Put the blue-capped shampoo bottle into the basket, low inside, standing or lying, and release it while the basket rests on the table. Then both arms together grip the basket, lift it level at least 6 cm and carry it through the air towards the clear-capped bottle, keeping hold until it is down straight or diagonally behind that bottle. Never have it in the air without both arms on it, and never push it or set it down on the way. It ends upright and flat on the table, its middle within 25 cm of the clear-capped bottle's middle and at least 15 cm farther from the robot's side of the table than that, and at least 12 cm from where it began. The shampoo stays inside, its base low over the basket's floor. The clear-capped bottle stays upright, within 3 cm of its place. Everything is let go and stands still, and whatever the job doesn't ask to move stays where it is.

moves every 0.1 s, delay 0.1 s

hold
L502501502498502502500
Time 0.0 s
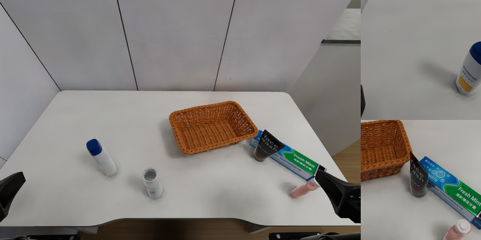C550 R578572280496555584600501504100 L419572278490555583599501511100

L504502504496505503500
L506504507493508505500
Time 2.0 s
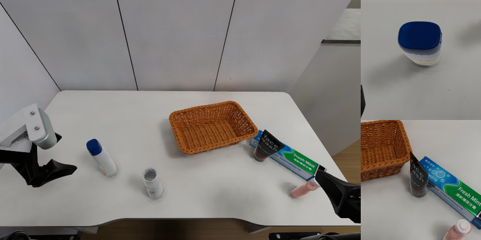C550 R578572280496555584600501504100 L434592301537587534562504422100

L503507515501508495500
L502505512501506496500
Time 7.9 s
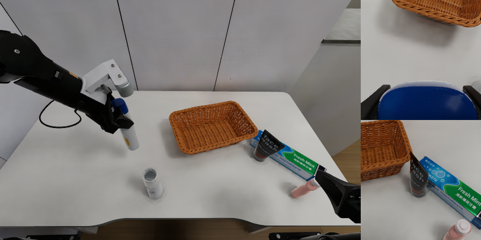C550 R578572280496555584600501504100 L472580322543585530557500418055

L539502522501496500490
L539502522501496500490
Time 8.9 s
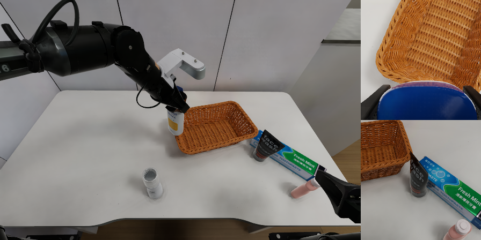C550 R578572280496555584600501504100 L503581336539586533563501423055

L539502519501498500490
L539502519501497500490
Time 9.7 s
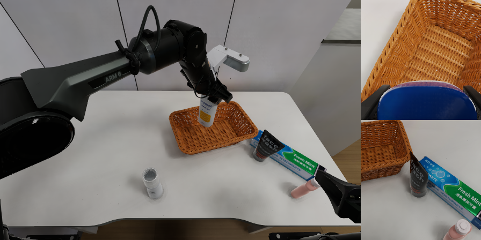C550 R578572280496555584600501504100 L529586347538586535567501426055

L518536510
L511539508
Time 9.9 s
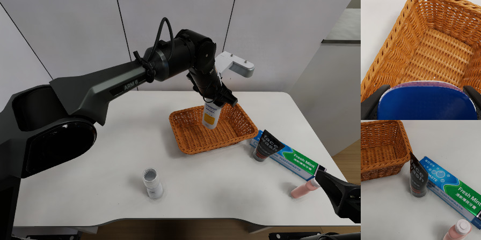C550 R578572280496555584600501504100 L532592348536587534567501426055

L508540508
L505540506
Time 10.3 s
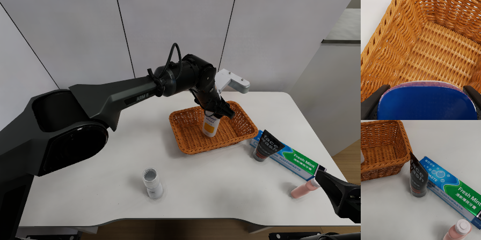C550 R578572280496555584600501504100 L533606348536587534567501426055

R492504518496496499460 L503522505
R488508530494494499474 L502517504
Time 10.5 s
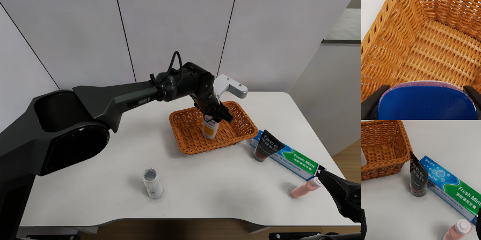C550 R578573281496556583600500505076 L534607349537586535567501426055

R486509537494493499494 L499516502
R486510541493494500500 L498516500499500501530
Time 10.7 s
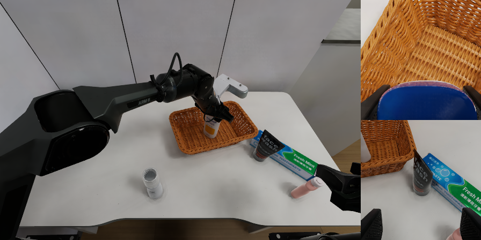C550 R576575287493561579600500508061 L535607350538585537567501426055

R487510542493494500500 L497516500499500502530
R488511542492494501500 L497516500499500502525
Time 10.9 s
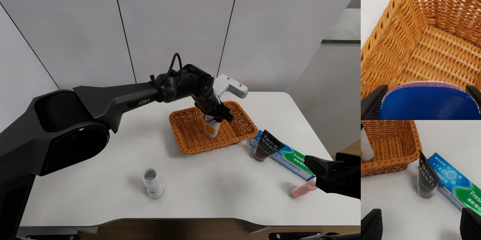C550 R574577294491565575599501511061 L535607350539585537567501426078

R490511542492495501500 L497515500499500502506
R493510543492496502500 L492507494496496501500
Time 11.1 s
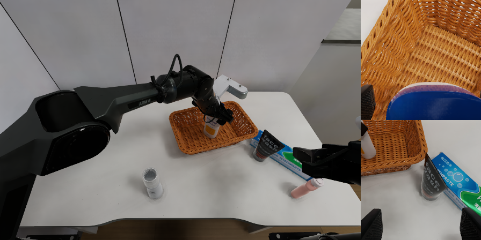C550 R572580299488570570599502514061 L535609350538585536567501426084

R494507544494496503500 L487496488494493499500
R497505546495497502500 L481487481490487497500
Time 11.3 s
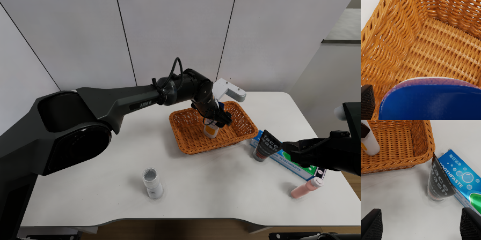C550 R570583306486574565599504517061 L533611348536587534569500428084

R497505546495497502500 L479478476488483495500
R499506546494498502500 L478477474486480494500
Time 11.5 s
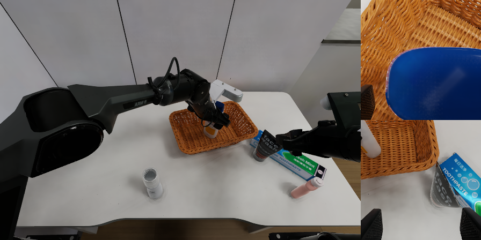C550 R569584312483577561598507518061 L529608345535588533575495434084

R500507546494498502500 L478481471485480494500
R500510545494498502500 L476488473485480495500
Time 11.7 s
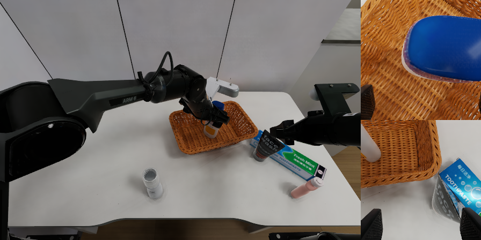C550 R569586319481580557598509519061 L526605341534589531582488444084

R500512544494498503500 L475492476485480496500
R501514543493498503500 L473497482484479496476
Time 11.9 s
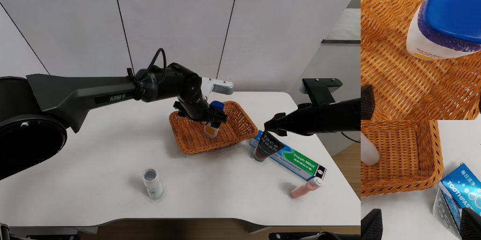C550 R568590325479583551597512520061 L522604337533590527587482454084

R502515543493498504500 L471499487484479496476
R502518541493498504500 L470503493484479496487
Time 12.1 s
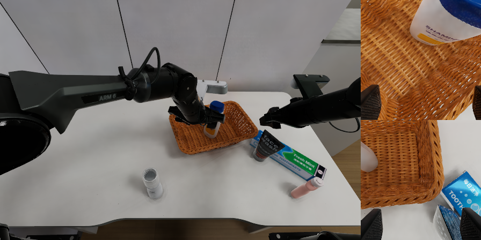C550 R569592332477585547597514521061 L518605334532592524591477466061

R501520538492497505500 L469505496484479496500
R500522536491496506500 L470507498484479496500
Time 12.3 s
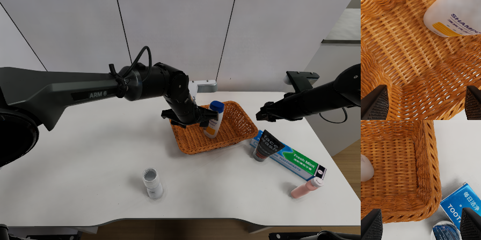C550 R569596339475587543596518521061 L513606334531593520594473479061

R500522533491495507500 L471508500485480496500
R500515523494496506500 L479504500489486497500
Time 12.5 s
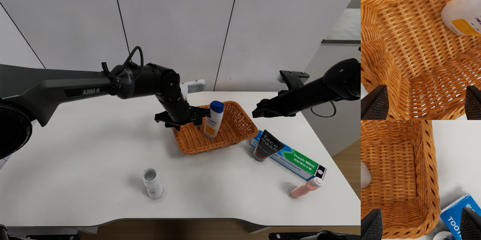C550 R569599343472588539595521522061 L509608334531594517595471489061

R500514519495497506500 L482503500491488497500
R500512518495497505500 L483503501492489497500
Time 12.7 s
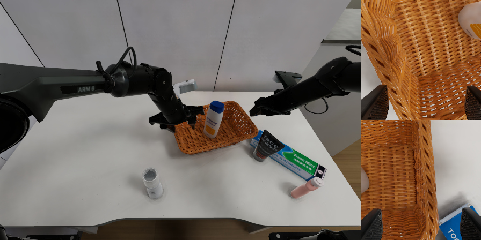C550 R569602347468588535594525522061 L506609335531594514595469499061

R500512518495497505500 L485503500492489497500
R500510515496497505500 L487502501493491497500
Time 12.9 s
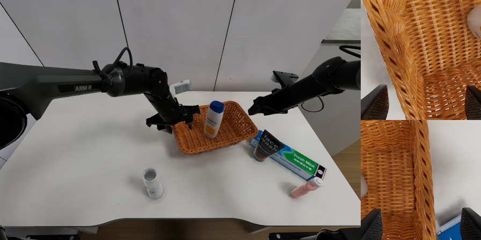C550 R569605351465588532593528523061 L503611334531594511594468507061

R500508512497497505500 L489500502494492497500
R500506510498497505500 L490500502495494497500
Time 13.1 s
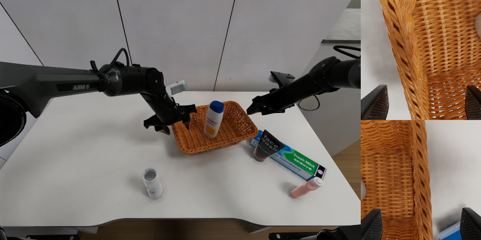C550 R569607353463588529592531523061 L501612335532594510594467513061

R500505509498498504500 L492500501495495498500
R500505508498498504500 L492500500496495498500
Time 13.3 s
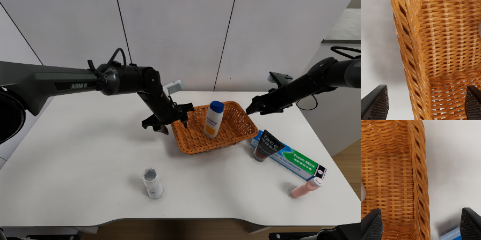C550 R569608354461588528591533524061 L499612336533594510593466517061

R500505508498498503500 L493501499496495499500
R501504508498498503500 L493502499496495499500
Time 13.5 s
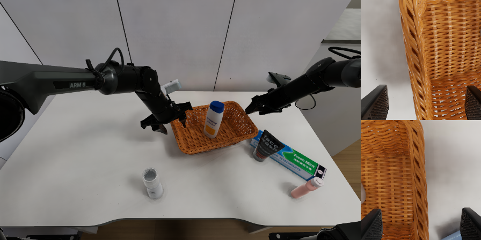C550 R569609355459588526591535524061 L498613336533594509592466519061

R500503506499498503500 L494500500496496499500
R500501504 L496499499497497499500
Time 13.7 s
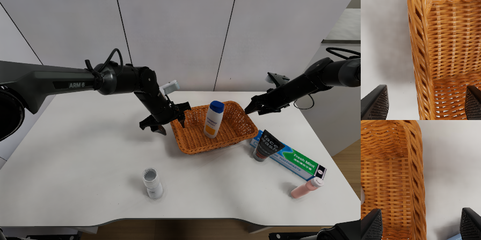C550 R569610356458587525590536524061 L498613336533594509592466522061

R500499502 L497499498
R500498502 L498499497
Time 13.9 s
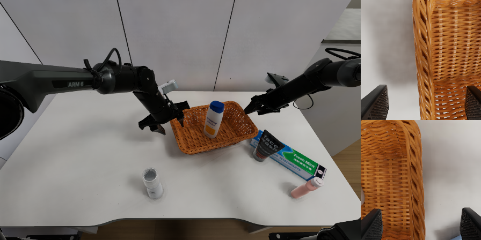C550 R569610356458587525590537525061 L497613337533594509591466523061

R501498502 L499499497
R501498502 L499499498
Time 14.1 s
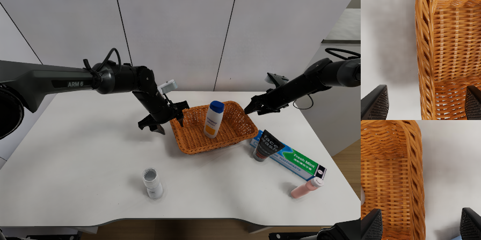C550 R569610356457587525590537525061 L497613337533594508591466523061

L499499498
L499499498
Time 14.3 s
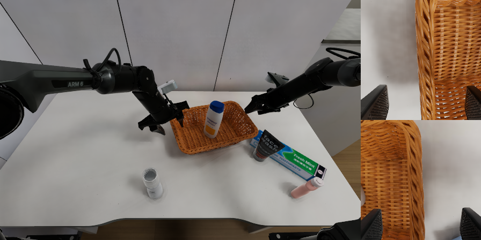C550 R569610357457587525589537525061 L497613336533594507591466524061

hold
hold
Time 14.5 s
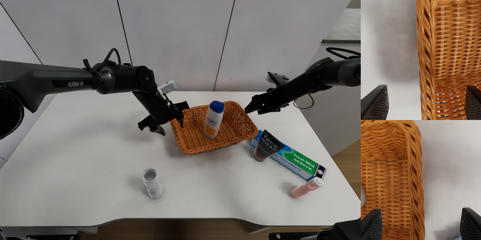C550 R569610357457587525589537525061 L497613336533594507591466524061

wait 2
R496507502 L503506501
R492515503 L505514501
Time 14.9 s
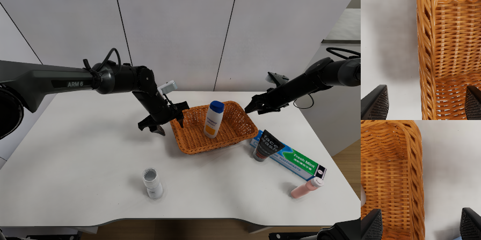C550 R569610357456587525589538525061 L497613336533594507591466524061

R489521505500499500500 L507520502500499500500
R489522506 L508525503500498500500
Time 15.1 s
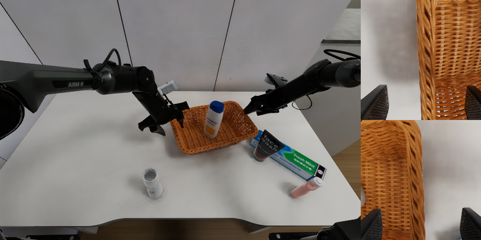C550 R568613357456586524589539525061 L497615336534594507591466525061

R489520505501499499500 L508524502
R492516504 L508520501501499500500
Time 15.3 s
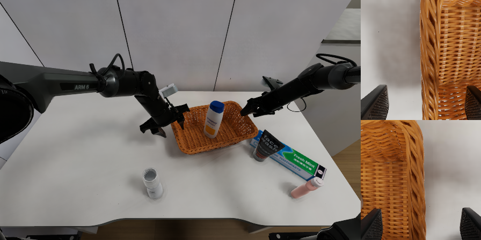C550 R567615358455586523588539526061 L498617336533594507590466526061

R495511502 L506514501
R496510501500500499484 L506512501501499500485
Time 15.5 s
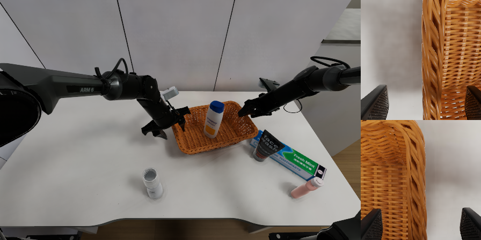C550 R565618359455586524588539527061 L499620337533594508590466526061

R495510500500500499484 L506512501500500500485
R495511500500500499492 L506513501500500500492
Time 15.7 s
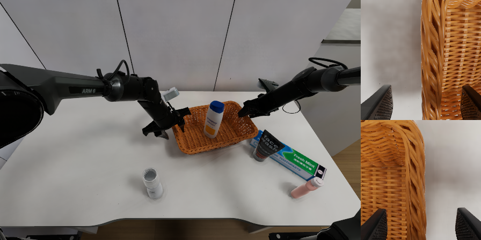C550 R565619359455586523588539527045 L499621337533594508590466527047

R494511501 L506513501
R495512501 L507512502
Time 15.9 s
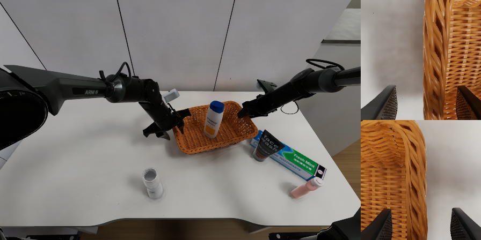C550 R564620359455586524588539527045 L499623337533594507590466527046

R495511501 L506511502
R497508500500500499460 L506508502501501500460
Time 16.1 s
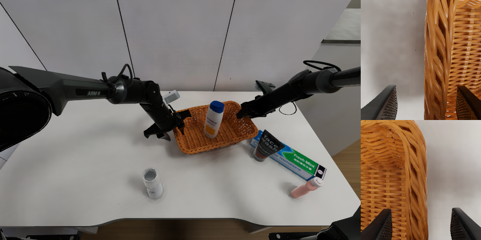C550 R563621360455586524588539527045 L500624337533594507590466528046

R498505499500500499460 L505506501501501500460
R499503499500500499469 L504504501501501500469
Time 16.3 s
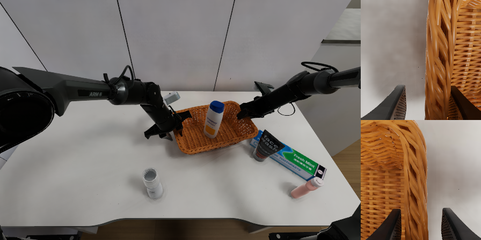C550 R562622359454586523588539528011 L501624337534594508590465528012

R501503500501501498489 L502505500501501501488
R502503500500501498489 L501505501500501501490
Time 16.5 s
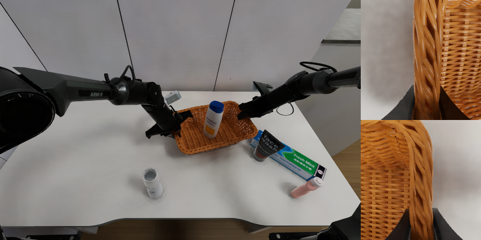C550 R562622359454586523588539528011 L501624337534594508590465527011

R502503499500501498489 L501505500500501501490
R502503500 L501505500500501501490
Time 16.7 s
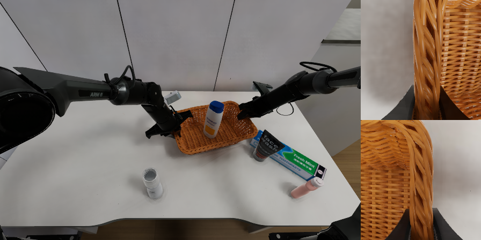C550 R562622360455586523588539528011 L501624337534594508590465527011

R502503499 L501505500
R501503499 L501504500
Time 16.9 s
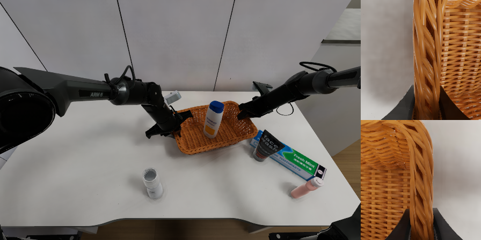C550 R562622360455586524588538528011 L501624337534594508590465527011

R501502499 L501504500
R501502499 L500504500
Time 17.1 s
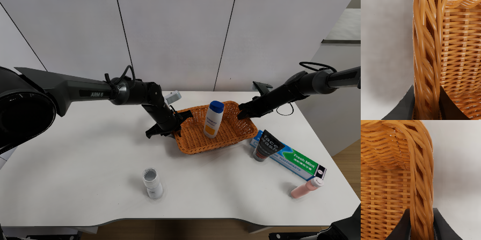C550 R562622360456586524588537528011 L501624337534594508590465527011

R501502499 L500503500
L500503499
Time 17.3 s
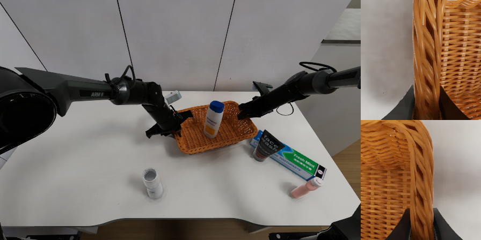C550 R562622360456586524588537528011 L501624337534594508590465527011

L500503499
L500503499
L500503499
L500503499
L500503499
L500503499
L500503499
R497493499 L497495499
R494485499 L495487499
R489473499 L489475498
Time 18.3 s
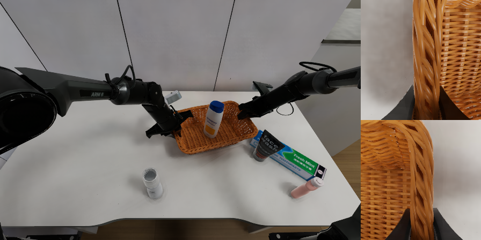C550 R562622360457587524589537528011 L501624337534594508590465526011

R484461499 L484463497
R478452500 L478453497
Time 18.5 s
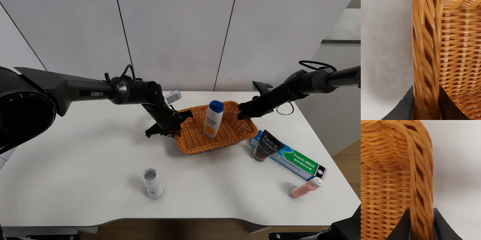C550 R561620358458588521589537526011 L500622336533594506591467526011

R474444504503499502490 L474446499502498499490
R467445506505498502490 L468449500503498498490
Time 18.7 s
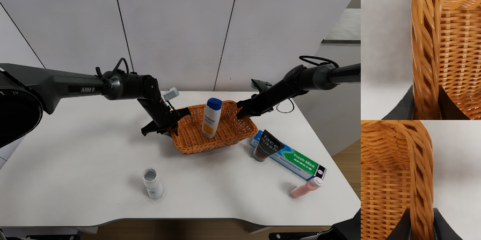C550 R558615357457588520589537525011 L496616335532595505591468527011

R464449505505498502490 L464453500503498498490
R459457504504498502490 L460461498503498498490
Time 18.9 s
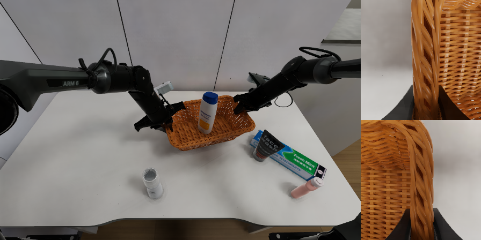C550 R552609357457588520589537526011 L491611335532595506591468527011

R456463504504498501490 L458466497502498498490
R454472503504498501490 L456475496503498498490
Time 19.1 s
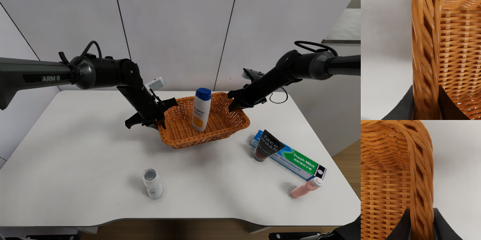C550 R546606357457588520589538527011 L484608334532595506590468528011

R454478502504498501490 L456481496502498498490
R456489503504498501490 L458492496503498498490
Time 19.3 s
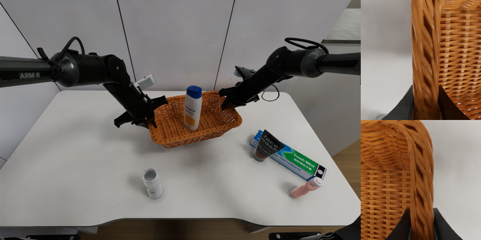C550 R540605357457588519589538527011 L479607334532595506590468529011

R458497504505498501490 L460500497503498498490
R465509505505498501490 L467511498503498498490
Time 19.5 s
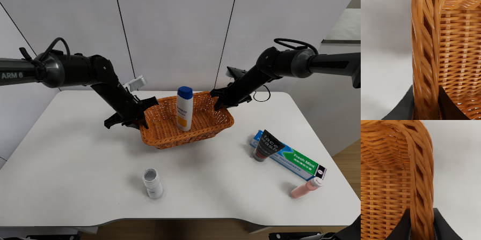C550 R532607355457588518589538527011 L471608332532595505590468529011

R472517507505498501490 L473519500504498497490
R481523507505498501490 L483525502504499497490
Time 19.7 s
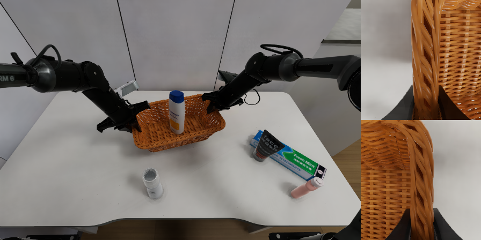C550 R528610355457588518589537528011 L467611332532595505590468530011

R489528507505499501490 L490529503504499498490
R495523507505499502490 L495523504504499498490
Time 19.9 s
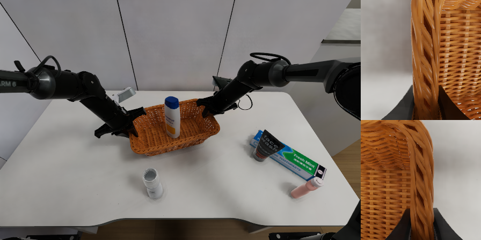C550 R525618355457589518589537528011 L464619331532595505590468530011

R497516508505499502490 L497516505504499498490
R498508509505499502490 L498509506504499498490
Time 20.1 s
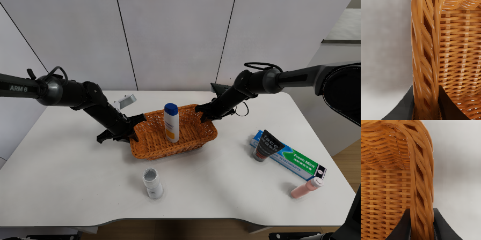C550 R524621355457588520588537529011 L464623331532594507590467529011

R498509507504499501490 L499509503
R498508504 L499506500
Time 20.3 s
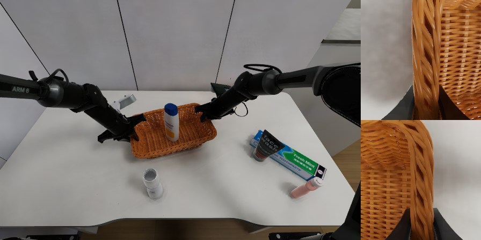C550 R524622356456587522588537530011 L464624332533594509590466529011

R498507501 L498505498
R498506500500499500540 L498504498499499499540
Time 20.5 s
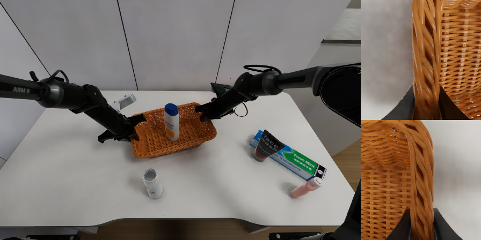C550 R524622357456587523588537530011 L464624333533594510589465528011

R498506501500500500540 L498504498499499499540
R498505500500499501530 L498503498499499499531
